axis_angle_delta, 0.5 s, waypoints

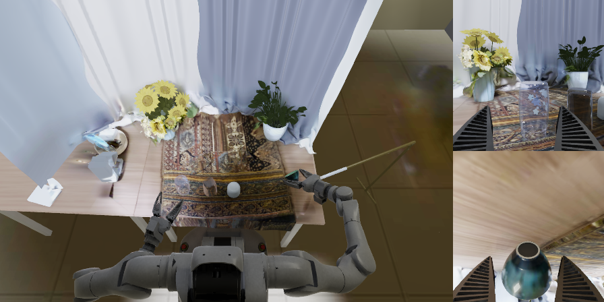R 565 -385 27, 64 49 -59, -58 81 5, 109. L 415 252 84, 95 -31 4, -31 -95 -1, 109. Camera -129 -27 1365, 54 0 -84, 0 -100 0

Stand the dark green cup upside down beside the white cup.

right position: 0.0 0.0 -0.2; rotation: 0.61 0.27 0.74 0.1; gripper: 10.7
left position: 0.0 0.0 0.0; gripper: 11.0
